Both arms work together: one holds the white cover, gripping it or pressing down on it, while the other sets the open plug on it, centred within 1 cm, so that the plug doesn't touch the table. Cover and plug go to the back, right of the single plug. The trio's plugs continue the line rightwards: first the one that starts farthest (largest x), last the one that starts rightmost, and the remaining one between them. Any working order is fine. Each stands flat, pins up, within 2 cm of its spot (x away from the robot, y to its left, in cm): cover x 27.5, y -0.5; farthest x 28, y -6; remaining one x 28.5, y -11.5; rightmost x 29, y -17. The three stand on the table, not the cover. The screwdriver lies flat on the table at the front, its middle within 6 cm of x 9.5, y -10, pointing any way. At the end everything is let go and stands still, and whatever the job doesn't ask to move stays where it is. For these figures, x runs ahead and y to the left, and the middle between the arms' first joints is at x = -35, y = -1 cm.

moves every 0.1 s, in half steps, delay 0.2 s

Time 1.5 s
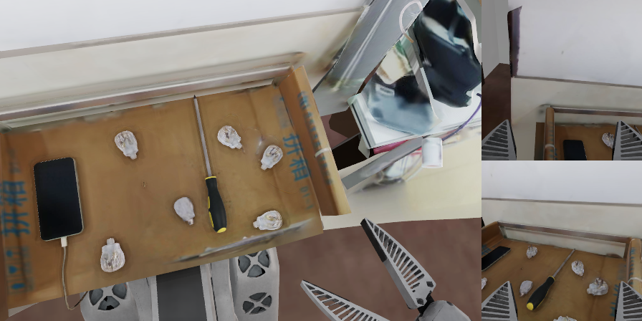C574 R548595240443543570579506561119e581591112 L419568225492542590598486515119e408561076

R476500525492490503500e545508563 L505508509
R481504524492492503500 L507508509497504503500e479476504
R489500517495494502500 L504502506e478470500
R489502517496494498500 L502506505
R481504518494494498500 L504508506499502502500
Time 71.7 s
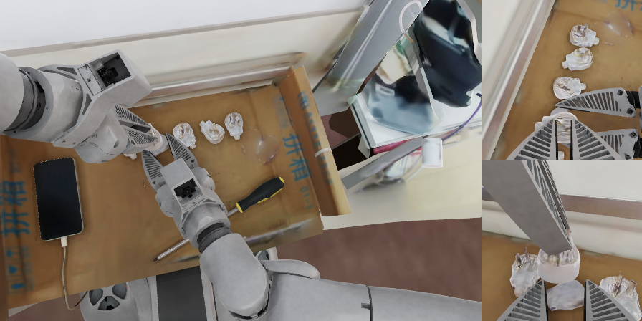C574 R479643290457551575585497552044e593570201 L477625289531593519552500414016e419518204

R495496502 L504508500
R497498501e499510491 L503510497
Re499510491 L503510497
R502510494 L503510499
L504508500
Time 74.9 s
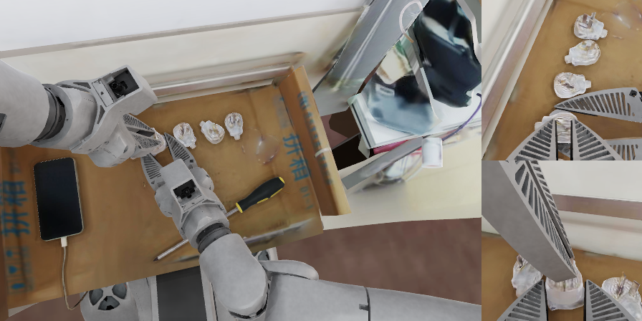C574 R478643290456550575585497552044e593572200 L479633289531593519553500415016e421523204

L502504494
L502504494
L502502494
L501502494
L500502496
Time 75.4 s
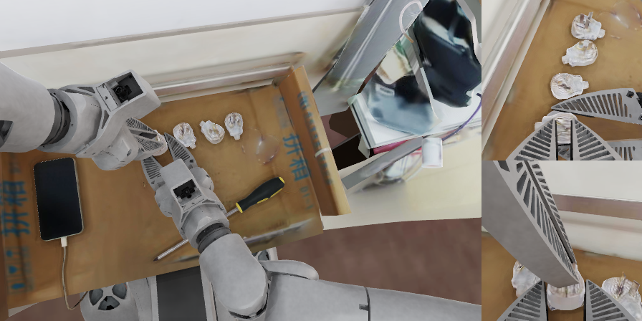C574 R478643290456550575585497552044e593572200 L479634288531593520553500415016e420523204

L501504498
L501506498
L500506500
L500504500
L502504501
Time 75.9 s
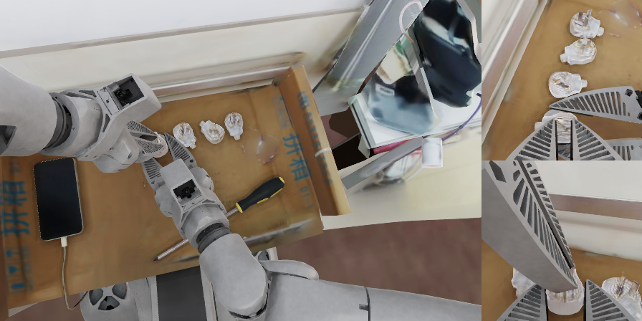C574 R478643290456550575585497552044e593572200 L479635288531593520554500416016e420524204

L502506501
L502506501
L502504501
L500502500500500500514
L500502500502500501514
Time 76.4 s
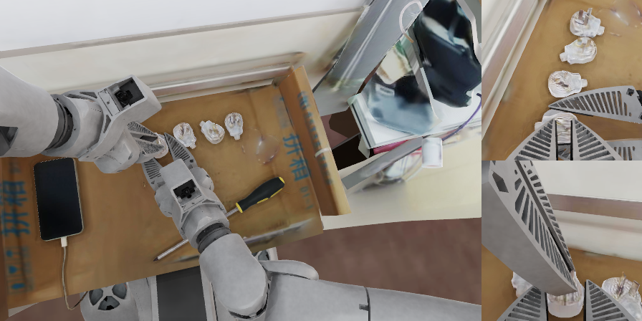C574 R478643290456550575585497552044e593572200 L479635288531593519554500416016e420524204

L500502500502500501509
Le504490502
Le506488502
L496492509
hold
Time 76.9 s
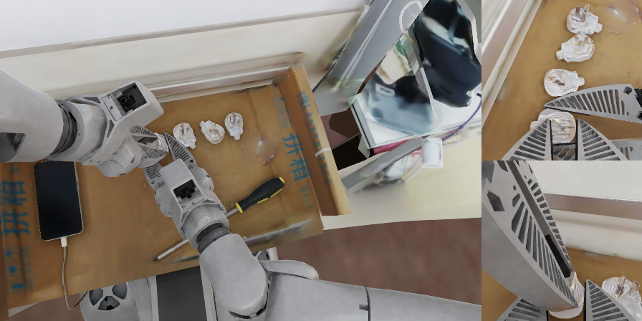C574 R478643290456550575585497552044e593572200 L480636287531593520554500416028e420524204

hold
hold
hold
hold
hold
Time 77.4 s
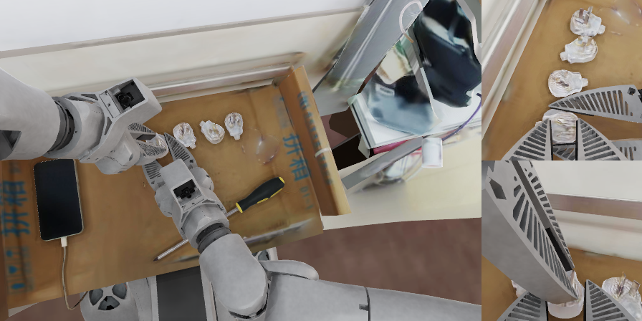C574 R478643290456550575585497552044e593572200 L479636288531593520554501416028e420523204

hold
R500500500500500500514 L496488498500500500505
R500500500500500500509 L493478495500500500505
L490472493
L489470495
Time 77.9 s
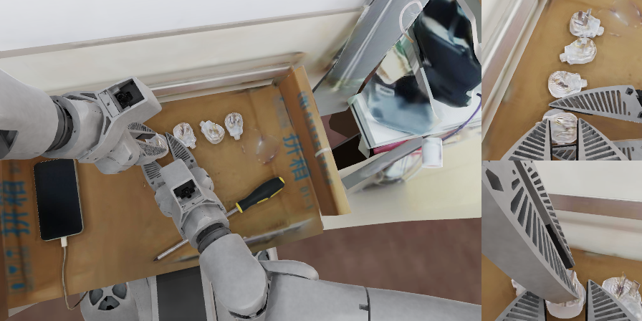C574 R478643290456550575585497552053e593572200 L479633287531593520553501415032e419522203

L489470495
L490470493
L492474494
L491474496498500499512
L490472498498500499512
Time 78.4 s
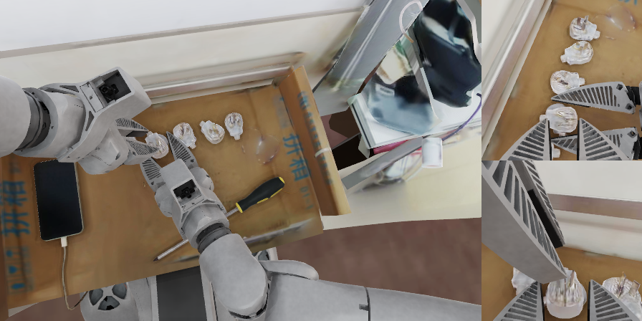C574 R478643290456550575585497552053e593572200 L477626286531593520553501415035e416518202

R505492493 L489480500500500500517
R508482486 L492488499500500500512
R513478486 L494492498497500501506e502484501
R514478487 L494490498e504482502
R515478485 L500484504
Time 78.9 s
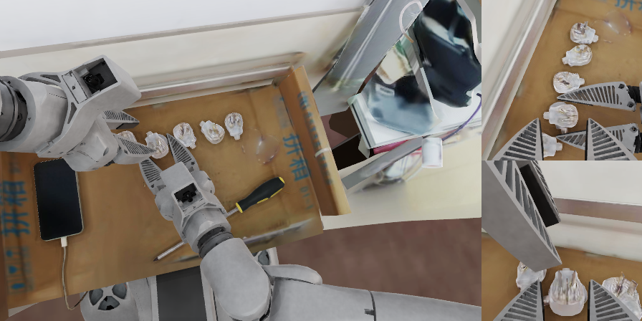C574 R479640288456549575585498552053e595571199 L474623285531593519553500415053e415516201

R512484488e516498487 L499490502
R512484488e516500487 L498492499501500498512
R513488479498498499500 L498490499501500498512
R512482481 L497490501500500500506
R513478486 L498490499
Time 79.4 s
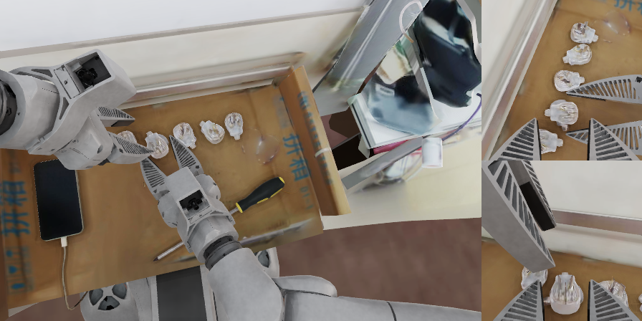C574 R481634284455550574585498553053e599569198 L474620286531593520553500415063e415513201

R512478488499500497500 L498490499
R511480489 L496492498e503484499
R507484494 L496496498e503484499
R506486496498498499521e512498492 L498490506502500501512
R505486493498496499521e512496492 L497492503500500500512
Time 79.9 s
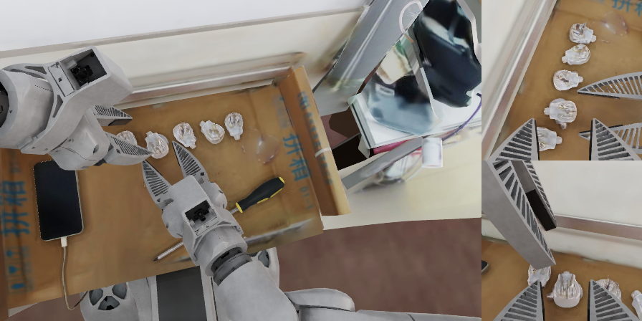C574 R483630281455550574585497553053e603567197 L473618286531593519553500415063e415511201

R506496485496494498512 L497494501500498500507
R503496488496496498500 L497496501
R504490495498496499500 L498496499
R502488494 L499498497
R503488497 L498496499
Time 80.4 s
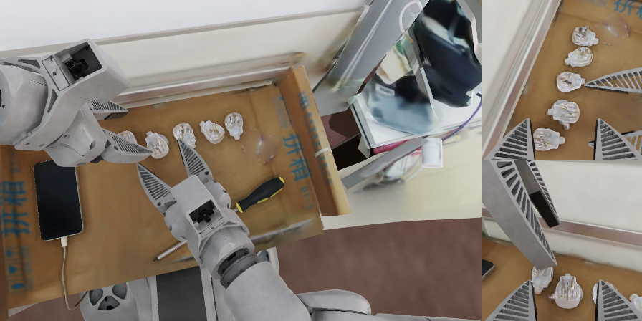C574 R484626279452551572582498557073e605565196 L473617286531593520554500416074e415510201

R502490496498498499500 L498496499
R503492497 L498496499
R503492497498496499500 L496498498e503488499
R502492496 L499498497e503486499
R503492499 L498492506
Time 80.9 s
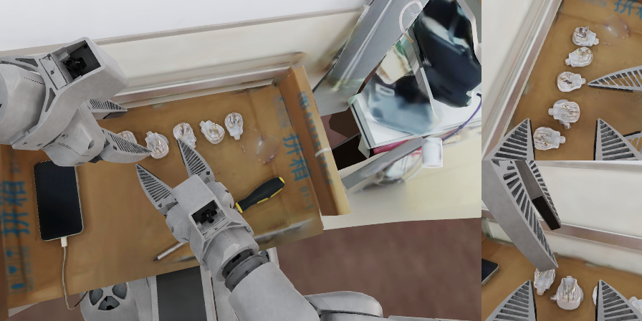C574 R484624278451552570581498559073e607563196 L473617285531593519554499416074e415509201

R502494496 L498494504
R503494497
R503494499499498497500
R503496499 L498500499
R501494498e502504494 L501498498
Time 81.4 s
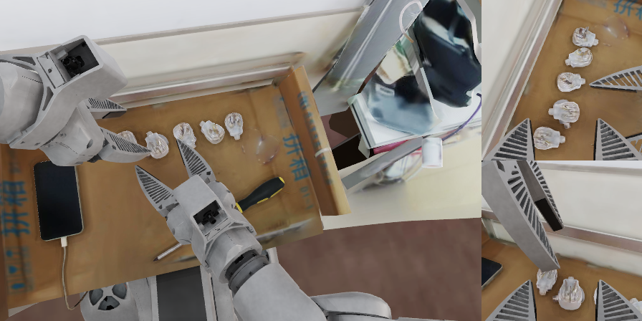C574 R484623278450552569580497559073e607562196 L473616286531593520554500416074e415508200

R502496496e503504493 L501496498
R503506488
R501502492498498499500
R501502492
R502500494498498499500
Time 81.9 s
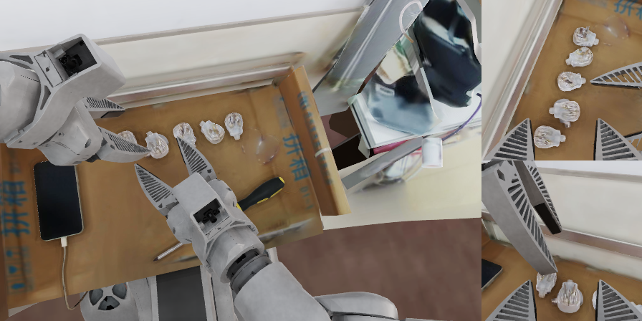C574 R484621278450552569580497560073e608562196 L472615286531593520554500416074e415508200

R502498496 L500498500
hold
hold
hold
hold
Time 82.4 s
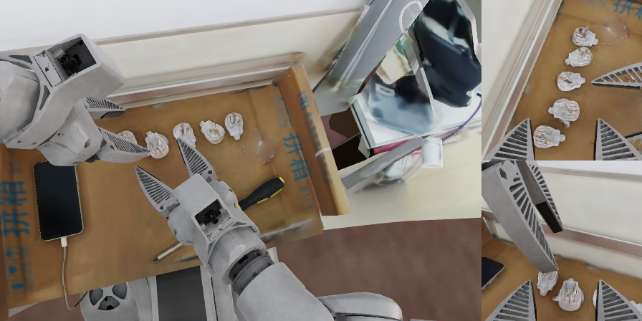C574 R484621278450553569580497561073e608561196 L472615286531593520554500416074e415507200

hold
hold
hold
hold
hold
hold
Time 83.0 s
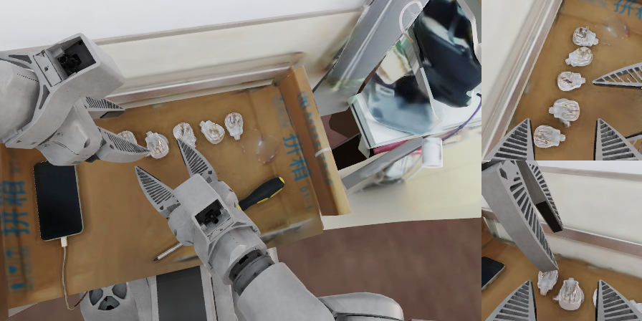C574 R484621277450553568579497561073e608561196 L472615286531593520554500416074e415507200

hold
hold
hold
hold
hold
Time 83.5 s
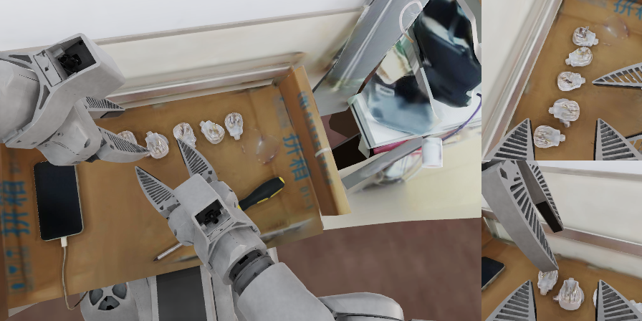C574 R484621277450553568579497561073e608561196 L472615286531593520554500416074e415507200

hold
hold
hold
hold
hold
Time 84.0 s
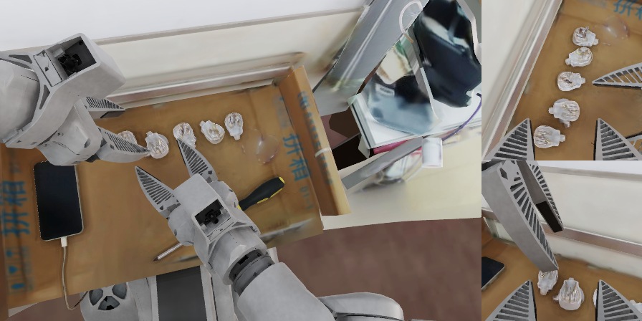C574 R484621277450553568579497561073e608561196 L472615286531593520554500416074e415507200

done
